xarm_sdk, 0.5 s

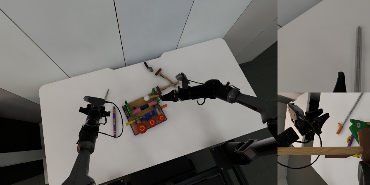R 338 -59 241, 23 85 -47, 16 -51 -85, 15. L 439 267 142, 66 -9 -75, -42 -87 -26, 36. Camera 197 119 916, 29 -10 -95, -33 -94 0
right.set_servo_cartesian([338.0, -58.9, 241.0, -119.1, -14.6, -7.2])
right.set_gripper_position(130)
left.set_servo_cartesian([438.8, 266.8, 141.7, -160.9, -37.7, -37.6])
left.set_gripper_position(310)

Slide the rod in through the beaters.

right.set_servo_cartesian([338.1, -58.9, 241.1, -119.0, -14.5, -7.3])
right.set_gripper_position(0)
left.set_servo_cartesian([404.8, 315.8, 88.6, -168.3, -22.3, -33.3])
